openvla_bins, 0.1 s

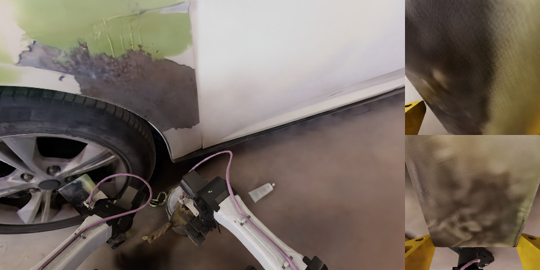R 14 291 659, -5 64 77, 68 -54 49, 79. L -347 285 723, -65 19 74, 56 -54 63, 94. Camera 872, 3 -65 -76

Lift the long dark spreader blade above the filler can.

141 129 130 130 132 135 195 127 129 128 126 128 128 201
